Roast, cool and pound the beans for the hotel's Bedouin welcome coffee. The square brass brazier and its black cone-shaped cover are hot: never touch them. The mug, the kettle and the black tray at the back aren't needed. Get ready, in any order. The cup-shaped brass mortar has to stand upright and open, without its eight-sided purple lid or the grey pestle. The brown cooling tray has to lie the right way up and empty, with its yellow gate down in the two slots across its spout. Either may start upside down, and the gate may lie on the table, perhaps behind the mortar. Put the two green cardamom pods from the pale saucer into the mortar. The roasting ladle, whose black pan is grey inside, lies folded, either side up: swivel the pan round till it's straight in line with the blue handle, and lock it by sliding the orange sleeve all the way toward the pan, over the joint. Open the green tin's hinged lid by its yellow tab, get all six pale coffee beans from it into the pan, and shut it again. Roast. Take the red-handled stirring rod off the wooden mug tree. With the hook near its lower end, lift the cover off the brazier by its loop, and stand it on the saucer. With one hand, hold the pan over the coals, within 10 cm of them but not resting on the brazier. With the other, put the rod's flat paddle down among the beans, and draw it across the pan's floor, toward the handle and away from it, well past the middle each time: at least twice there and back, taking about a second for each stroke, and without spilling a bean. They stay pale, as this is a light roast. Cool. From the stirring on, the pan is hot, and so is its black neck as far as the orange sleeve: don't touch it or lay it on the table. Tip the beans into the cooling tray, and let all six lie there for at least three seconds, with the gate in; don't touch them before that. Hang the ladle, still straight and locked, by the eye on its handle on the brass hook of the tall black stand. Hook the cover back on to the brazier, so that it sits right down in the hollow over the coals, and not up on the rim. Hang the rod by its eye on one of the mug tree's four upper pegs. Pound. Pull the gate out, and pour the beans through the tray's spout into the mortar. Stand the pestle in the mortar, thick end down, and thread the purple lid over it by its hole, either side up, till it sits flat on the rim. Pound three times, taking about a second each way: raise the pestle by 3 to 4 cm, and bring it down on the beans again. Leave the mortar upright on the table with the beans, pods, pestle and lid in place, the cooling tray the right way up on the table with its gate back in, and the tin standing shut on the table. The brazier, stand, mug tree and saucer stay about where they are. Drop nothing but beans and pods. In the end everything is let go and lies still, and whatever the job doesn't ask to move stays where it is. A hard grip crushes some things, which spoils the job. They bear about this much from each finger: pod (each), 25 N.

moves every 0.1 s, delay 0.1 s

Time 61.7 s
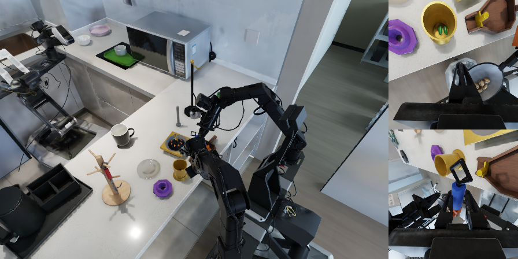C547 R505714431455571446551570550020 L506719393487588545582484555000

L536501488
L530500494
L524499497
L520499499
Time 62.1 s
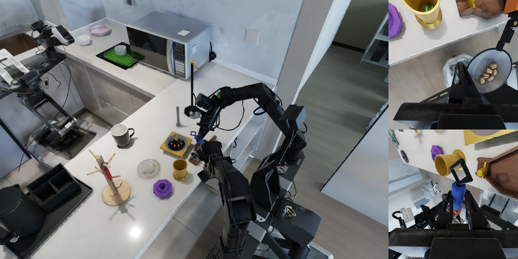C547 R505714431455571446551570550020 L517720390487588545583484554000

L520500500
L513499500
L506499500
L494490502
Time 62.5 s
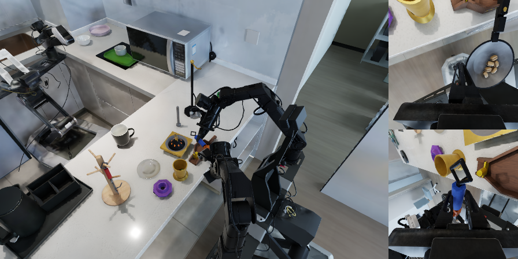C547 R505714431455571446551570550020 L522720390487588546583484554000

L486482504
L485480517
L488483526
L492488532
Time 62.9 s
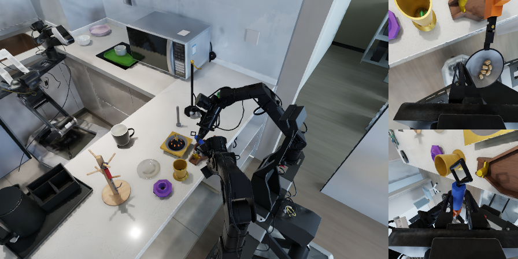C547 R505715431455571446551570550020 L518713395488587548583483552000

L492491532
L491491533
L491490533
L492490533
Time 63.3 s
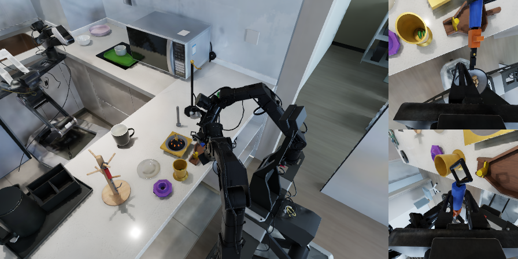C547 R505715431455571446551570550020 L516708408488587547583483553000

L492491533
L495498531
L498504529
L503513519
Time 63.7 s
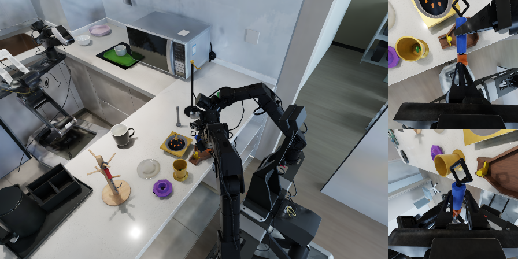C547 R505715431455571446551570550020 L513705419488587548583483553000

L506518510
L508513499
L509505492
L508500490
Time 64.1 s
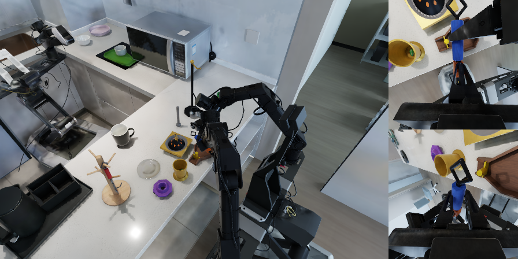C547 R505715431455571446552570550020 L515710421487588547583484553000

L509499488
L506499492
L506500492
L506500492
